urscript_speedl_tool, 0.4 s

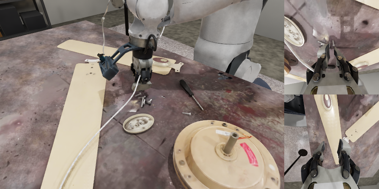R -71 183 758, 23 91 -35, -61 -15 -78, 41. L -10 346 444, -9 100 -4, -35 0 94, 12. Camera 384, 0 65 76, 100 0 0

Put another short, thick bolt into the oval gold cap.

speedl(in_tool([0.000, 0.000, 0.000, 0.00, 0.00, 0.00]), a=5) # right
rq_move(171) # right
speedl(in_tool([-0.005, 0.006, 0.014, 0.01, -0.01, -0.07]), a=5) # left
rq_move(231) # left
